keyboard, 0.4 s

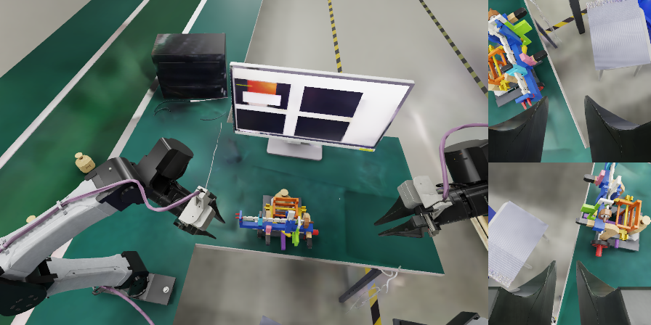R 287 534 236, -85 53 -4, -11 -10 99, 20. L -62 584 258, 79 52 -33, -49 21 -85, 37. Camera 869, 0 79 61, 100 0 0

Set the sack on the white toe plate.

esc
